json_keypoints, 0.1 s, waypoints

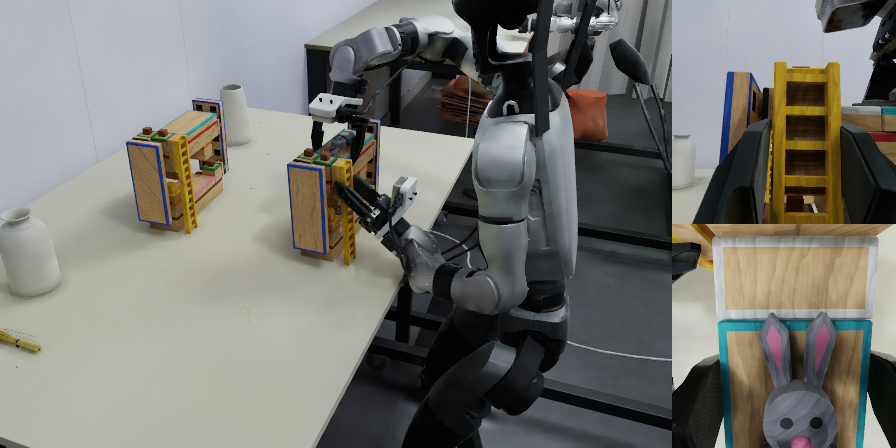R 306 -12 162, 4 33 -94, 100 -8 2, 63. L 260 65 158, 81 -5 58, -7 -100 1, 32. Camera -87 1000 638, 31 -81 -49, -93 -36 0
{"right": {"points": [300.8, -51.6, 275.1, 264.4, -8.4, 161.4, 347.5, -15.0, 162.8]}, "left": {"points": [162.2, 70.9, 87.9, 257.8, 39.0, 158.0, 261.4, 90.3, 157.5]}}

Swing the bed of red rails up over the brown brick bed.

{"right": {"points": [298.1, -50.2, 275.2, 282.6, -8.8, 161.6, 325.5, -12.4, 162.5]}, "left": {"points": [164.9, 71.2, 86.0, 261.9, 55.0, 155.5, 263.1, 74.9, 155.5]}}
